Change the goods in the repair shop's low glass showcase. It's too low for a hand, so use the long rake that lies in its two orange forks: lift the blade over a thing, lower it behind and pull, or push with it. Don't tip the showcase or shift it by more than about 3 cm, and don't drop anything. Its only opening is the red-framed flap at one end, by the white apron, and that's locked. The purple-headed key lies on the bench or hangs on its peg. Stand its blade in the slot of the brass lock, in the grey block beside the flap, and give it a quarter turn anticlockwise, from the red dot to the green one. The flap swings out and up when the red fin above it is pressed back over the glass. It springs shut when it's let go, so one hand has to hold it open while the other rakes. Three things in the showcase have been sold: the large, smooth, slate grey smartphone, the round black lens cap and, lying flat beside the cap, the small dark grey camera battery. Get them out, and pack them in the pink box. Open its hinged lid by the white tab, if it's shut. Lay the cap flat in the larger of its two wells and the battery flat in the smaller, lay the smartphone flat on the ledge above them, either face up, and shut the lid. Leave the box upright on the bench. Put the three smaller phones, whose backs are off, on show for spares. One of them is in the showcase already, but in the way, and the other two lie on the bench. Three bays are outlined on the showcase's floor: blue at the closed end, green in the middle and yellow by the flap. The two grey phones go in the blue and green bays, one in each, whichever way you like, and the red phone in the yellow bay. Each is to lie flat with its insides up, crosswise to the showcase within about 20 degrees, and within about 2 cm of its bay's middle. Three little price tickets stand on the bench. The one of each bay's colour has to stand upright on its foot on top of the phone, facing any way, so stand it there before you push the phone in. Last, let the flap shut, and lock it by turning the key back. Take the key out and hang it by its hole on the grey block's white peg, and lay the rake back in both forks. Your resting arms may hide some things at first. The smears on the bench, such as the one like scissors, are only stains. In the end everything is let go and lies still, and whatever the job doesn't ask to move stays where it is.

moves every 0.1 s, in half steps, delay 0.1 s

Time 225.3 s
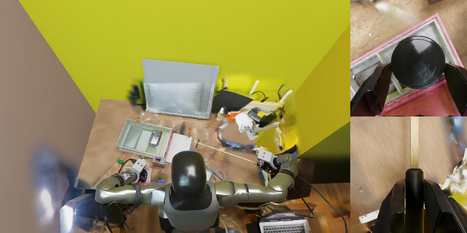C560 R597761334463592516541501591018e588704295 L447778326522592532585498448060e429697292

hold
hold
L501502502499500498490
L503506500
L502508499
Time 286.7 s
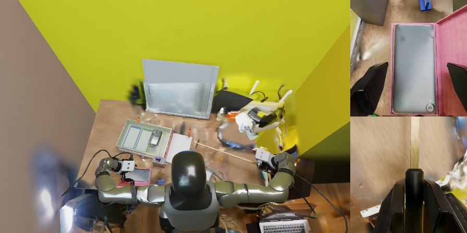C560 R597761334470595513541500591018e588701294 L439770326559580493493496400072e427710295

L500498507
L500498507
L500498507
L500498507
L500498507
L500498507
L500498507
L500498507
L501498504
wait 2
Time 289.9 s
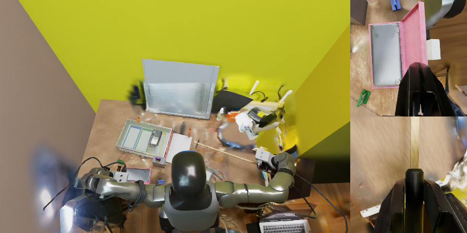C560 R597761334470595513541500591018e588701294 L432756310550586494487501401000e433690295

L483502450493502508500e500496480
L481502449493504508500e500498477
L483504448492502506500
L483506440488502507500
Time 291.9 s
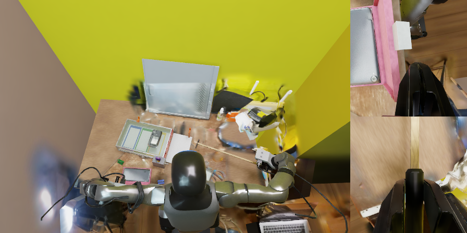C560 R597761334470595513541500591018e588701294 L428765300544589493484500401000e430694291

L498514484493500500500
L498514484
L495512486
L494512485
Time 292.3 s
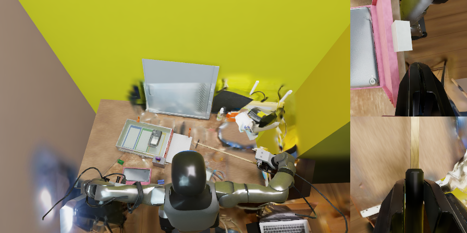C560 R597761334470595513541500591018e588701294 L428767300545589493484500401000e430695292

L494512485
L495510484
L495508484
L496506485
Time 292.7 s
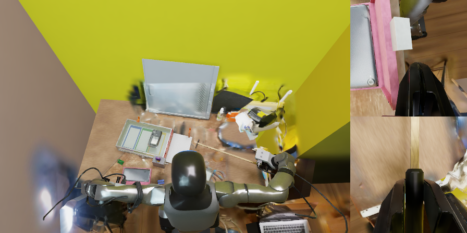C560 R597761334470595513541500591018e588701294 L428768300545589493484500401000e430696292

L496504485
L496504485
L496502485
L498502484
L496502485
L498502484
L498502484
L498502484
L496502485
L496502485
L496502485
L498502484
L498502484
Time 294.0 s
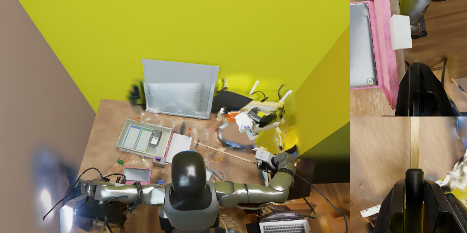C560 R597761334470595513541500591018e588701294 L428768300545589493484500401000e429696292

L499502488
L500502490
L500502490
L500502490
L497502490
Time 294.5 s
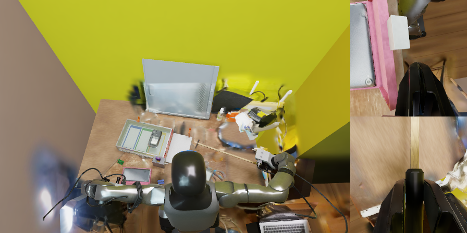C560 R597761334470595513541500591018e588701294 L428768300545589492484499401000e429696292

L497502490
L497502490
L500502490
L498502491
L500502490
L498502491
L498500501
L500498513
L500498527
L501498524
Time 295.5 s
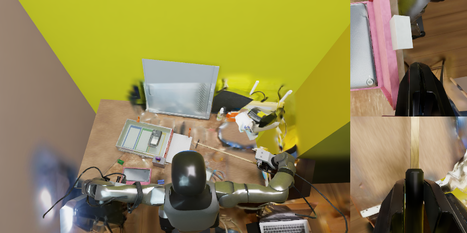C560 R597761334470595513541500591018e588701294 L428768301544589491483498401000e429696292

L502498526
L502498529
L502498536
L501498532
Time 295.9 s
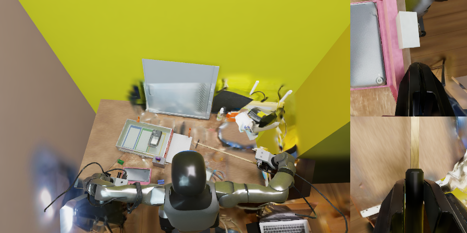C560 R597761334470595513541500591018e588701294 L428768306544589489483497402000e429697292

L500496530
L498494531
L499494536
L500496530
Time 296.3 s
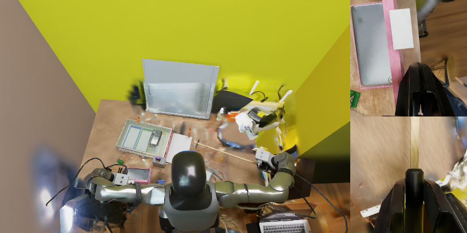C560 R597761334470595513541500591018e588701294 L428767311544589489483497402000e429698293

L500494530
L500492533
L499492536
L498492531
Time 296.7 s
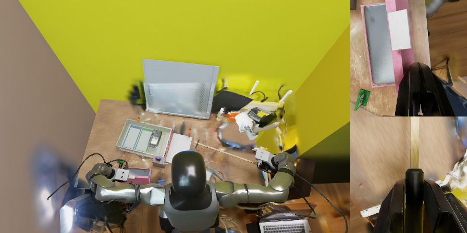C560 R597761334470595513541500591018e588701294 L429766316544589489483497402000e428700294

L500498530
L500504533
L501508534
L500508533
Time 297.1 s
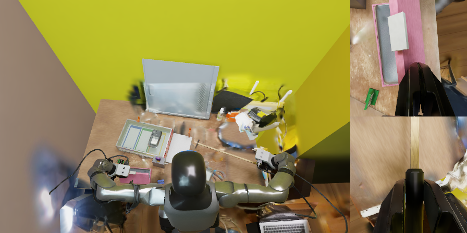C560 R597761334470595513541500591018e588701294 L429766321545589489483497402000e428702295

L499508528
L498508527
L498508524
L496504515
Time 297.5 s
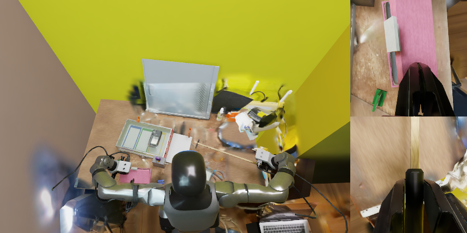C560 R597761334470595513541500591018e588701294 L429768326545589490484497401000e427706297

L498506511
L498508511
L500512513
L497510512
